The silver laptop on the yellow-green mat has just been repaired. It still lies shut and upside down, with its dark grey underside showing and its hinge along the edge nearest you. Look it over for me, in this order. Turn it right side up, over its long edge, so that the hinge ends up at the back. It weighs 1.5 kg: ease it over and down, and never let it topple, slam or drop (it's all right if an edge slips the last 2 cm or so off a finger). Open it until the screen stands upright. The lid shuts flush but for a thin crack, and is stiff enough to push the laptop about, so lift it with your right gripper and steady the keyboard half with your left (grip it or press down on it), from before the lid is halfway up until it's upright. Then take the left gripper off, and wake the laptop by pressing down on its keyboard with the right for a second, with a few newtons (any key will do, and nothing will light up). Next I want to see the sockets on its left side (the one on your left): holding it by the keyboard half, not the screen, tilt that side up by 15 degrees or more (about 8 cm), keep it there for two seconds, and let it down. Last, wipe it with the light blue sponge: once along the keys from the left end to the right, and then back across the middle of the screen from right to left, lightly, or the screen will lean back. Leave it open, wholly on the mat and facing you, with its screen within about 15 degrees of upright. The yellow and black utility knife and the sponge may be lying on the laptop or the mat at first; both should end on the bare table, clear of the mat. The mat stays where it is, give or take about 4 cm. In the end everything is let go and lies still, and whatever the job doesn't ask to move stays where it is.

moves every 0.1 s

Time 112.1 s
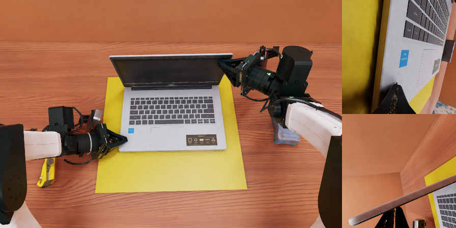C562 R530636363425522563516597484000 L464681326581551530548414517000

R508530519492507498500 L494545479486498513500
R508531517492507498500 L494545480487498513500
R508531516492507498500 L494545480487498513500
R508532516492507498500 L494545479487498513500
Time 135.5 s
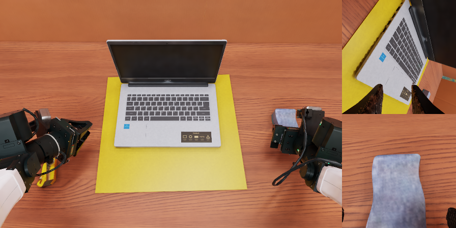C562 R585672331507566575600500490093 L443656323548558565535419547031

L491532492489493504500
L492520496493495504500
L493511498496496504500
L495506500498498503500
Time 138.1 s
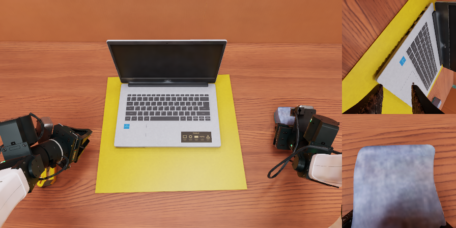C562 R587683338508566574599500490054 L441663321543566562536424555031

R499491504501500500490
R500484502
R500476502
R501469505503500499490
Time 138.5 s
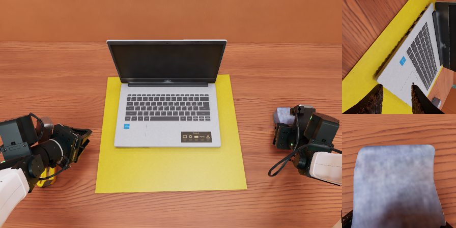C562 R586682337507569572599501490054 L441663321543566562536424555031

R501468507505500499490
R501476505504500499490
R500484503503500499490
R500487503503500499490
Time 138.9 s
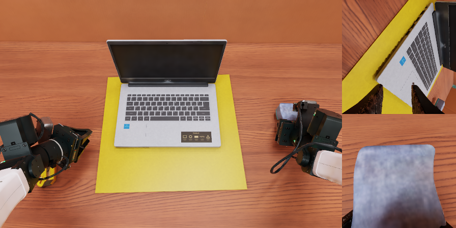C562 R587678338507568573599500489054 L441663321543566562536424555031

R500487503503500499490
R500487503503500500490
R500487503503500500490
R500489503
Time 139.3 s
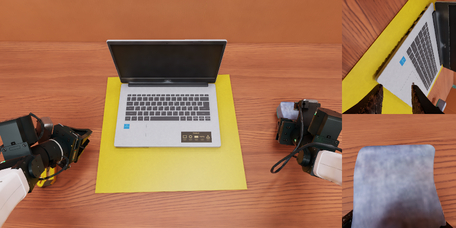C562 R587676339508567574599500489054 L441663321543566562536424555031

R500493502
R499498500
hold
hold
R493500500
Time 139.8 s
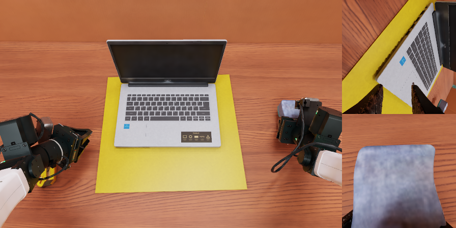C562 R587675339508566575599500489054 L441663321543566562536424555031

R487500501
R474500501500499500490
R466501501
R473503499
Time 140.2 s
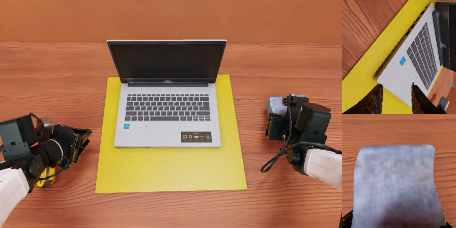C562 R576673341504565576600501494054 L441663321543566562536424555031

R474505497499503499490
R473506497498504499490
R465505497499503499490
R478505497499503500490
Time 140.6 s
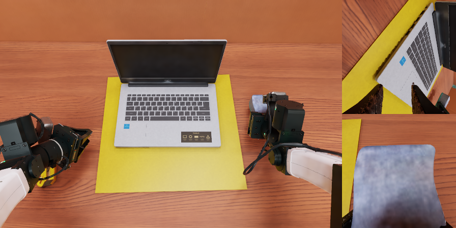C562 R564673343503565576600500496054 L441663321543566562536424555031

R479505498499504500490
R475504499499504499490
R465504501499503499490
R478503502499504499490
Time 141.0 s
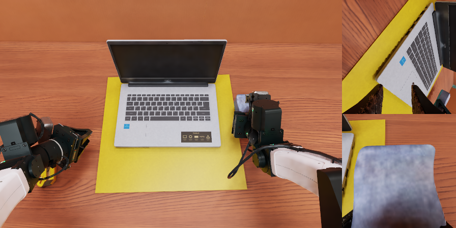C562 R552672343502565576600501497054 L441663321543566562536424555031

R480505503499505499490
R476509502498505498490
R466511503498503498490
R478512502497503498490
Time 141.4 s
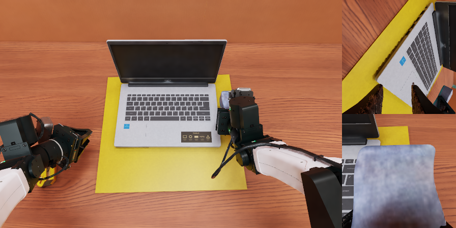C562 R541671345501564577600501498054 L441663321543566562536424555031

R480512502497504498490
R476511503498504498490
R466511503498503498490
R478512502498504498490
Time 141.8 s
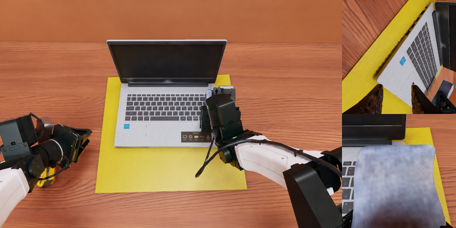C562 R529670346501565576600501498054 L441663321543566562536424555031

R479511503498504498490
R476512503498504498490
R466511504499503498490
R477512503499503498490
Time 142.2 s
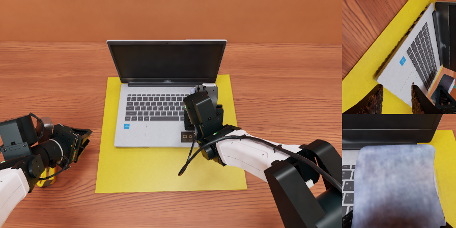C562 R518670348500565576600501499054 L441663321543566562536424555031

R478513503499504497490
R476513504498504497490
R466513504498503497490
R477512503499503498490
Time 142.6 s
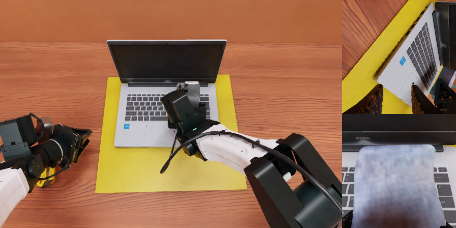C562 R506670349500565576600501499054 L441663321543566562536424555031

R478512504499503498490
R476514504499503497490
R466514505499502497490
R475515503499502497490
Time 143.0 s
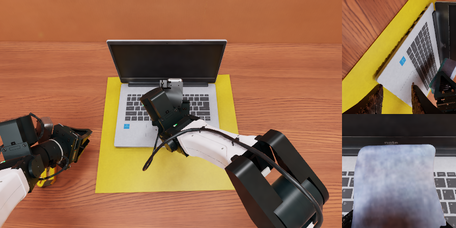C562 R495669350499565576600501500054 L441663321543566562536424555031

R477515504499503497490
R475515505499503496490
R466515506500503496490
R475515503500502497490
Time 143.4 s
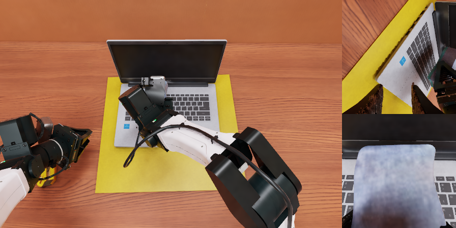C562 R483669352499565576600501501054 L441663321543566562536424555031

R476516504500502497490
R476518505499503496490
R469519506499503496490
R468524505500502497490
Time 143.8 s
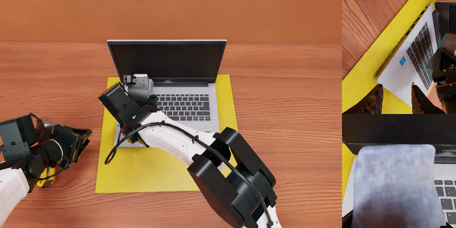C562 R472669354498565576600501501054 L441663321543566562536424555031

R472526505500502497490
R481527505500503496490
R489531505499503496490
R495532504500503496490
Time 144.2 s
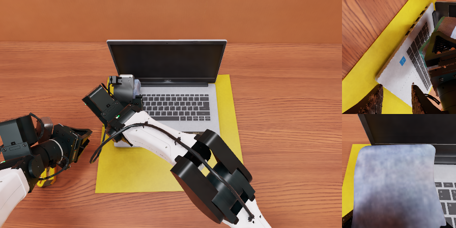C562 R463671355498565576600502501054 L441663321543566562536424555030

R499533503499503496490
R501530502499502495490
R502528502499502496490
R504528501500502495490
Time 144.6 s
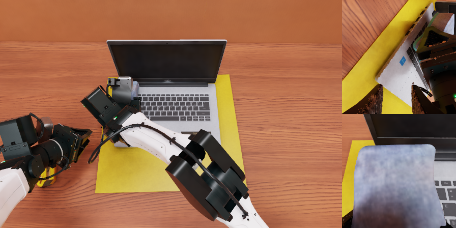C562 R462675356498565576600502501054 L441663321543566562536424555030

R505529501500502495490
R504530501500502496490
R505529501499502496490
R505529500499502496490
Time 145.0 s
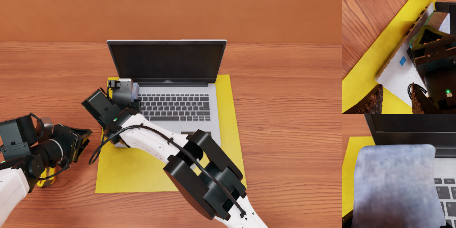C562 R462677356499565576600501501054 L441663321543566562536424555030

R505526500499501496490
R505524501500501496490
R505523500500501496490
R506524499499501495490
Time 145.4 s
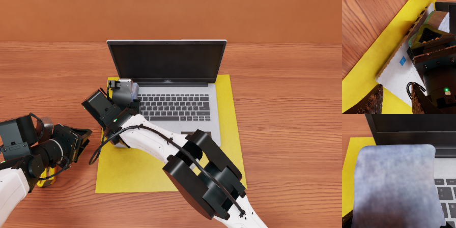C562 R461677356498565576600502500054 L441663321543566562536424555030

R507525499499501495490
R507525499499501495490
R507522499499501495490
R506515498499501496490
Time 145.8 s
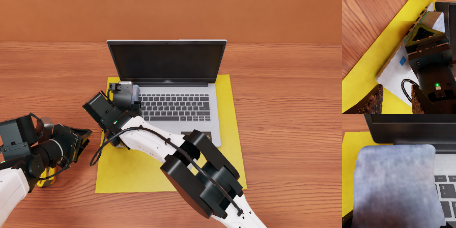C562 R462681357500564576600501500054 L441663321543566562536424555030

R506512498498501497490
R505511498498500497490
R505511499498500497490
R504510499498500498490
R504510499
R505509499
R506508499
R513508499
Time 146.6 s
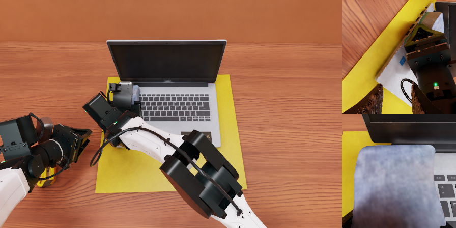C562 R462681357501564577600500499054 L441663321543566562536424555030

R518507498
R529507497497499498490
R541506498496499497490
R551507500495500497490
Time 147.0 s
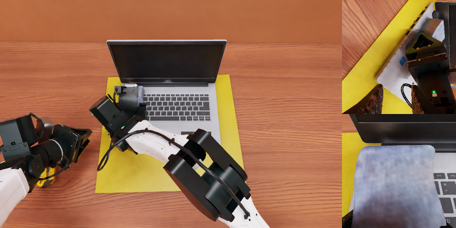C562 R465680355499562579600501500054 L441663321543566562536424555030

R555507502495500497490
R555507502495499497490
R555507501495499497490
R555507500495499497490
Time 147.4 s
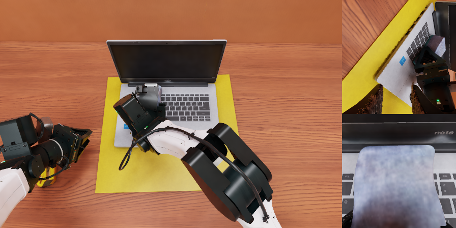C562 R482680356501562579600501499054 L441663321543566562536424555030

R555507499495498497490
R554507499495498497490
R554506499495498497490
R554506498495498497490
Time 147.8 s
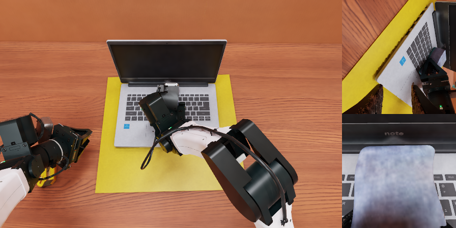C562 R496681356501562578600501499054 L441663321543566562536424555030

R554506498495498498490
R553505497495498498490
R553505497496499498490
R552505496496499498490
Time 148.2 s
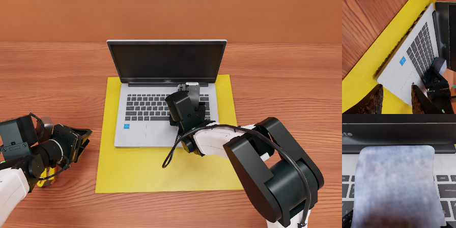C562 R511681357501563578600501499054 L441663321543566562536424555030

R550505496496498498490
R545504495496498498490
R539504495496498498490
R528499494496499498490
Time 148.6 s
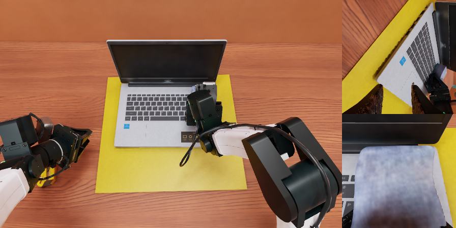C562 R522681357500563577600500499054 L441663321543566562536424555030

R521494494496499498490
R514481497
R511469499
R506454505
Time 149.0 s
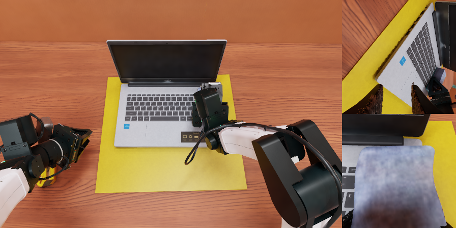C562 R527680354503569572600496499054 L441663321543566562536424555030

R500440512504499503490
R495430520507499505490
R491421528510499506490
R490426528512498507490
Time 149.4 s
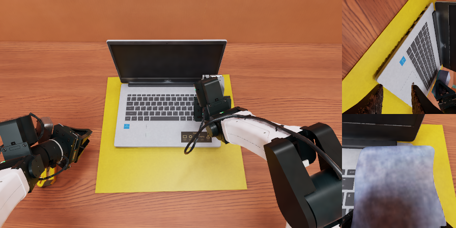C562 R528675354506574567600492499054 L441663321543566562536424555030

R491431528513498508490
R493438526511498507490
R493444525510498507490
R492450524510498507490
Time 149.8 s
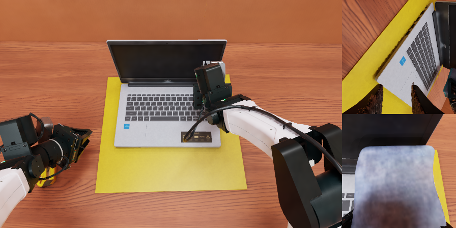C562 R527666361505571570600494499054 L441663321543566562536424555030

R494459519508498506490
R494465516507498505490
R495468516507498505490
R495470514507498505490
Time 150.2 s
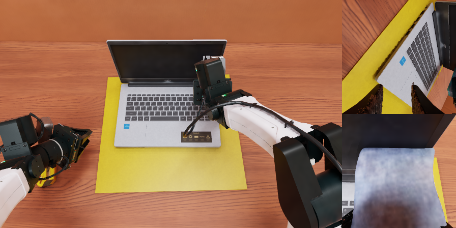C562 R527664363505570571600495499054 L441663321543566562536424555030

R495470513507498505490
R495470512506499505490
R495470512506499505490
R496470512507499505490
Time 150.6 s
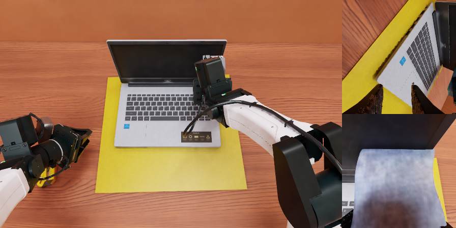C562 R526663363505570571600494499054 L441663321543566562536424555030

R495470512507499506490
R496471511507499505490
R496472510507499504490
R497476507506499503490
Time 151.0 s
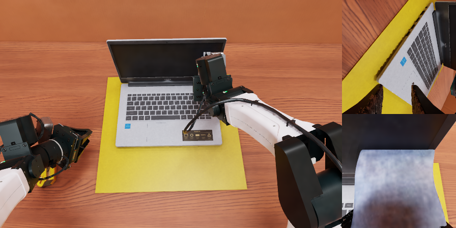C562 R526661365502570572600497500054 L441663321543566562536424555030

R498480505505500503490
R499481504505500502490
R499483504504500502490
R500488503503501501490
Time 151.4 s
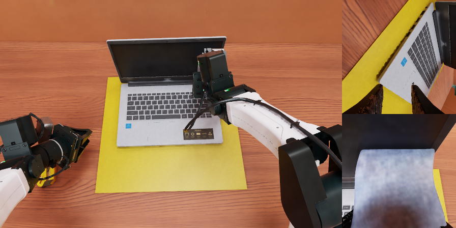C562 R525657366500567574600499501054 L441663321543566562536424555030

R501495501
R502502499
R503504499
R502504499
R502504499
R502504499
R502504499
R502504499
R502504499
R502504499
R502504499
R502504499
R498504499
R494504499
R484504498499500499490
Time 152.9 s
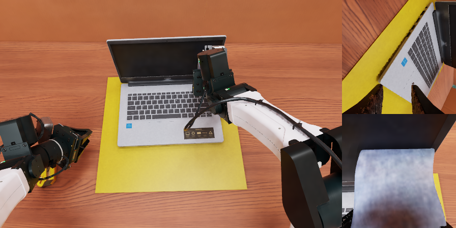C562 R525655366501566575600499500054 L441663321543566562536424555030

R475504498
R464505499500498500490
R453508498499496501490
R447512496498495501490
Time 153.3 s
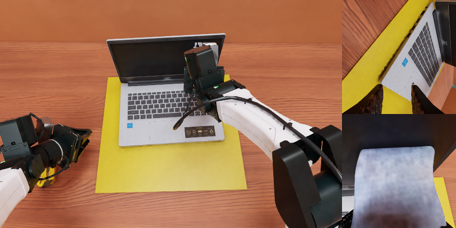C562 R518652367503564577600498498054 L441663321543566562536424555030

R446515495497495501490
R445517494496495501490
R446517494496495501490
R445517494497495501490
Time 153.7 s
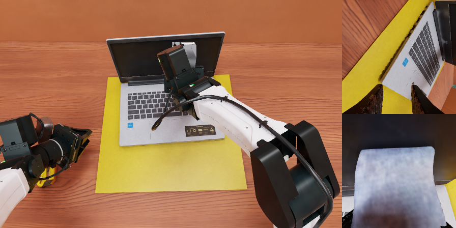C562 R504652367502564577600498500054 L441663321543566562536424555030

R445517494497495501490
R445517494497495501490
R445517493497494501490
R445517493497494500490
